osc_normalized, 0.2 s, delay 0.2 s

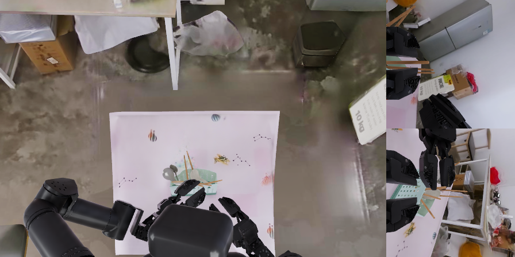R 267 -78 216, 77 54 -34, 57 -82 0, 23. L 328 -13 220, 64 -77 -3, -71 -57 -41, 20. Camera 0 -6 1359, 44 1 -90, 0 -100 -1

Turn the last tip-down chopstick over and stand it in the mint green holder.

[0.000, 0.000, 0.000, 0.000, 0.000, 0.000, 0.42, 0.001, -0.008, 0.000, 0.000, 0.000, 0.000, 1.00]
